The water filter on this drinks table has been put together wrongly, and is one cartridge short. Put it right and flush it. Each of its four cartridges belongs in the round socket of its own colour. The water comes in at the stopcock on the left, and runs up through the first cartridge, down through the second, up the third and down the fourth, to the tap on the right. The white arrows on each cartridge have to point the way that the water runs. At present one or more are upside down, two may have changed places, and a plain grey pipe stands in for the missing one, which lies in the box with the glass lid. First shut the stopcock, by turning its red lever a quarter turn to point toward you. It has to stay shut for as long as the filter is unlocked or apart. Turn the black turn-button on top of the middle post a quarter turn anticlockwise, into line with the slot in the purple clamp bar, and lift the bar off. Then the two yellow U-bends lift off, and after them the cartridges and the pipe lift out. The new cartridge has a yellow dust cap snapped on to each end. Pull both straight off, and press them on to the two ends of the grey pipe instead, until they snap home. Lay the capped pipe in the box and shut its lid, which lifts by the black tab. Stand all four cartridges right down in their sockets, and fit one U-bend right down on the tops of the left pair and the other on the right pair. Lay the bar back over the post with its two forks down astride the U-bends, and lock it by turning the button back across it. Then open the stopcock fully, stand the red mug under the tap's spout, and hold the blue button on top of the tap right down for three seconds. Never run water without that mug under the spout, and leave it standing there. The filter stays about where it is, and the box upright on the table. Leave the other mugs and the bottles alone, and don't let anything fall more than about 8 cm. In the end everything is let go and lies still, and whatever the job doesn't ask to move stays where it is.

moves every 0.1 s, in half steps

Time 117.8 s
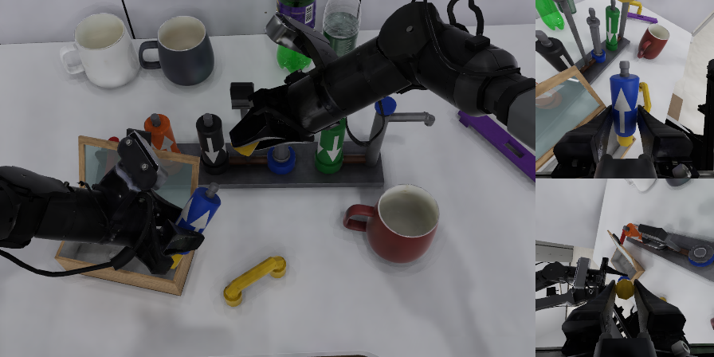C558 R491629345424564498559571538027 L473653328565573522551480416036

R497538492521480490490 L451450530514518494490
R497550492527476487490 L448438530517524494490
R496544493520482489490 L463448520516520496490
R496552493523480489490 L469454514513518499490
R496562493525476486490 L470458513511516497490
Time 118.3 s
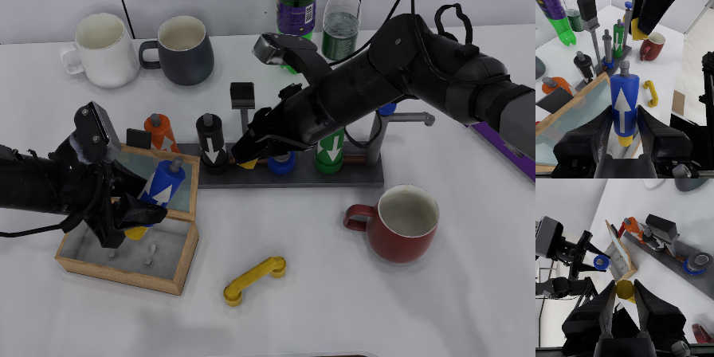C558 R492635343428569498556560557028 L463645334569569521542486410036

R496570490531468483490 L480466509508514497490
R494574489532466482490 L493476504507510499490
R496574490531466483490 L501484499503506500490
R496574490532466484490 L504488499
R497574489532466484490 L504488499
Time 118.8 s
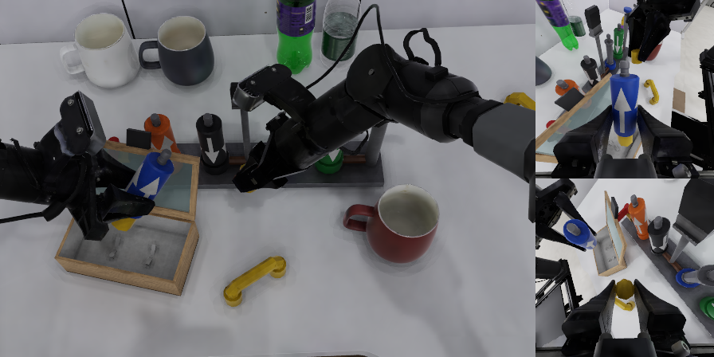C558 R491646341436576498545540580028 L461643335570569521539488409036

R497572489532464484490 L504486499
R497572489531464483490 L504488499
R499572490531464483490 L504492499
R497572489531464483490 L503496500
R499572490530462484490
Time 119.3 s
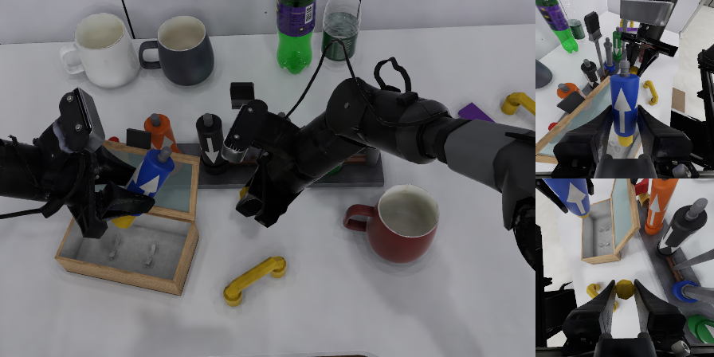C558 R491657339443582500525517595028 L461642335570568520538488408036

R499570490527464484490
R499568490525464486490
R500562492521472487490
R500556492516478490490
R500552494510486493490
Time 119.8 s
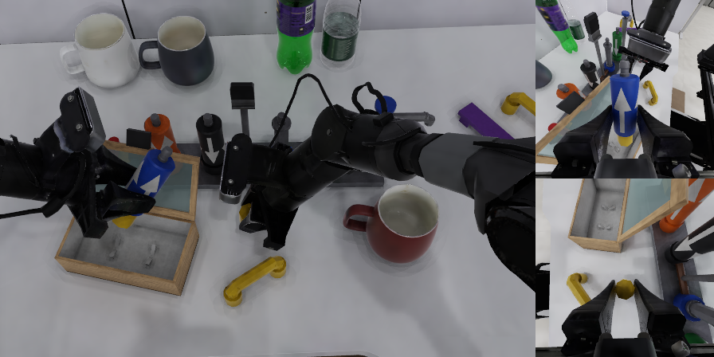C558 R491666338449586502506501600028 L462642335570568520538488408036

R501548496504492496490
R501544496
R500534494
R500532494
R500532497
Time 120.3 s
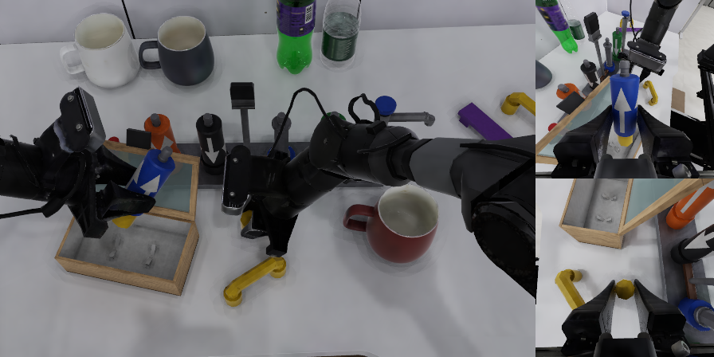C558 R491671338449586502502499600028 L462642335570568520538488408036

R501534496
R501536496
R501534496
R501528496
R504522496
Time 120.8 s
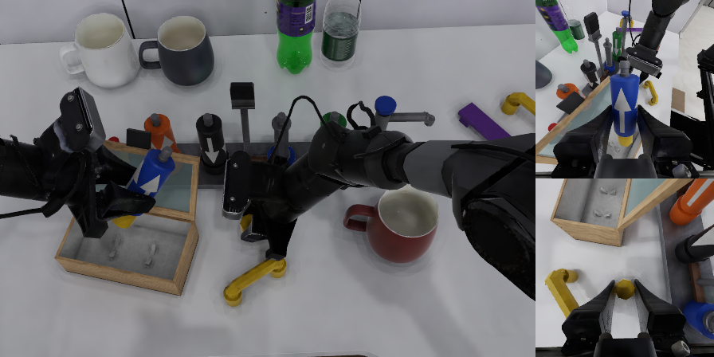C558 R491674338449586502502499600028 L462642335570568520538488408036

R504518496
R503518494
R503518494
R503518494
R501514496
